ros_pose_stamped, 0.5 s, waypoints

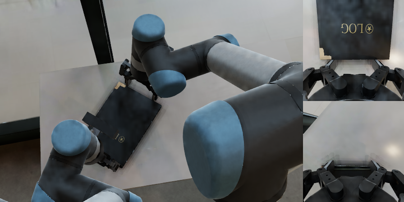R 559 10 21, -9 10 -99, -67 -74 -1, 85. L 383 167 15, 9 -9 -99, -67 -74 0, 85. Camera 100 70 1029, 38 -8 -92, -19 -98 0
right_pose: {position: {x: 0.5586, y: 0.0105, z: 0.0215}, orientation: {x: -0.931, y: 0.360, z: 0.060, w: 0.031}}
right_gripper: {position: 0.0849}
left_pose: {position: {x: 0.3825, y: 0.1675, z: 0.0150}, orientation: {x: 0.932, y: -0.358, z: 0.058, w: 0.023}}
left_gripper: {position: 0.0850}

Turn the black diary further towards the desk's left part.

right_pose: {position: {x: 0.5695, y: 0.0496, z: 0.0175}, orientation: {x: -0.971, y: 0.229, z: 0.069, w: 0.018}}
left_pose: {position: {x: 0.3617, y: 0.1552, z: 0.0172}, orientation: {x: 0.971, y: -0.229, z: 0.066, w: 0.015}}
